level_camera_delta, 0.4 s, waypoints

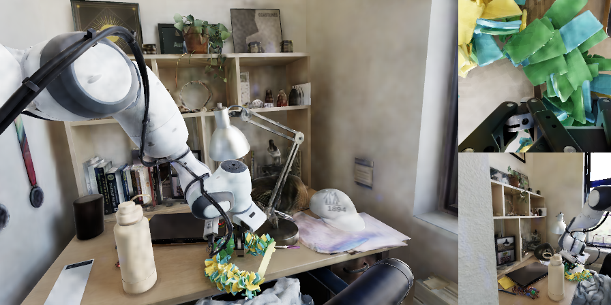R 6 463 698, 1 93 36, 4 -36 93, 45. Camera 490, -1 19 98, 100 7 0

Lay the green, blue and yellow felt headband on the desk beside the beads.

R493426461500500500460
